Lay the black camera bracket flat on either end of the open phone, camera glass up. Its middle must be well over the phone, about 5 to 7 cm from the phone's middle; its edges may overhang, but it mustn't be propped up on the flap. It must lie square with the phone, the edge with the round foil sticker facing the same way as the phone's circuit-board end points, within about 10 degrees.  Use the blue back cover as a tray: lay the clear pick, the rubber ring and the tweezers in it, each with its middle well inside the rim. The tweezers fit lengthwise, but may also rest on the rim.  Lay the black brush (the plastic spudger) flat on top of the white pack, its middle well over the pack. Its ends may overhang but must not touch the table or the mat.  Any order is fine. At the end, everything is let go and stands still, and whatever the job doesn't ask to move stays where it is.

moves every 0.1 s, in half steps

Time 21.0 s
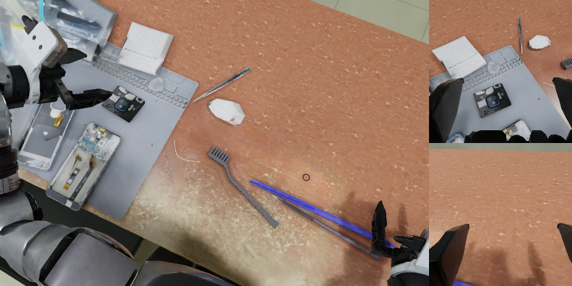C572 R581661274522535591597504475082e536649204 L455641328570559540554493416082e431629268

L502518504497494504500
L501536506495488509500
L504556512492482515500
L504568513491478518500
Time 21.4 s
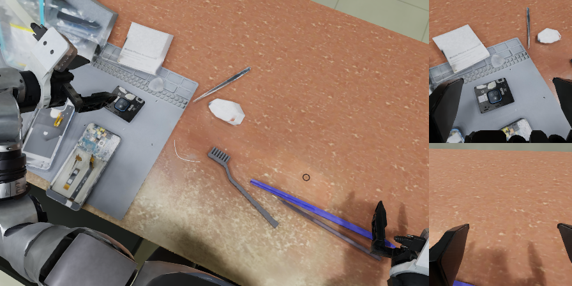C572 R581661274522535591597504475082e536649204 L455648329563564543561493421082e432631267

L505574515489476519500e511518499
L505576515487476520500e513518503
L507574514487478520500
L508572512488480517500
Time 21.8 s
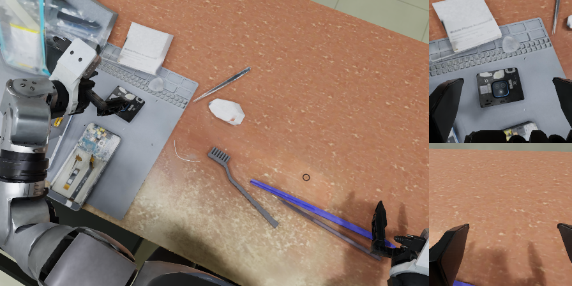C572 R581661274522535591597504475082e536649204 L456661331549574546573495431082e435634268

L504550507491486513500
L502542508492488511500
L500540509492488511500
L502540508494488510500
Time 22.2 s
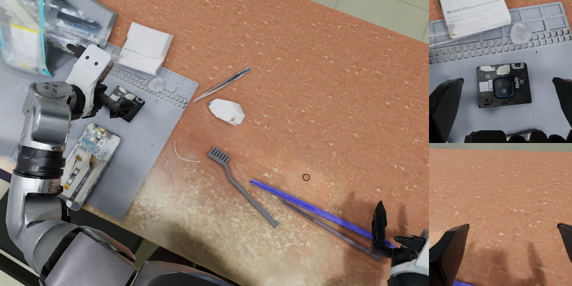C572 R581661274522535591597504475082e536649204 L456669333540579546578496437082e438637270

L500534504494490510500
L502522504496494506500
L502516504497494504500
L502516504497496504500
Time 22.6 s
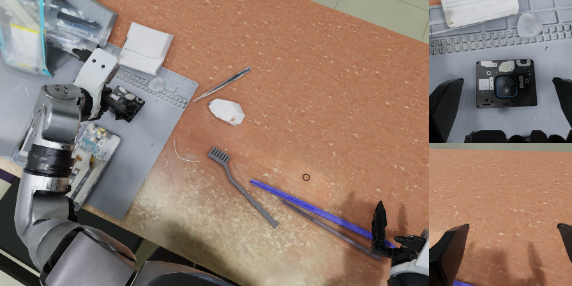C572 R581661274522535591597504475082e536649204 L456674333536582545581497441082e440638270

L503516505497496504500
L503516505497496504500
L504516504
L504514504499496503500
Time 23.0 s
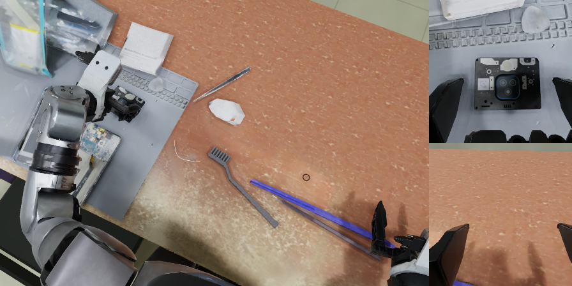C572 R581661274522535591597504475082e536649204 L456677333533583544582497444082e441639271

L504508504
L504500504
L504498503
L504498503
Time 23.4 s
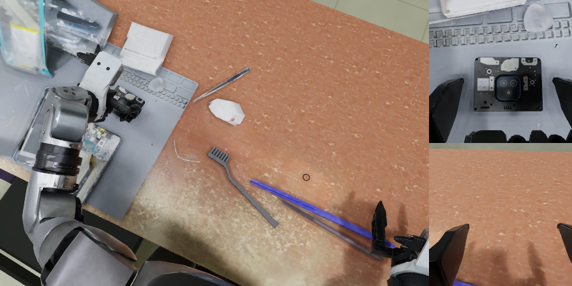C572 R581661274522535591597504475082e536649204 L456678333532584545583498444082e441639271

L504498503
L504498503
L504498503
L504498503
hold
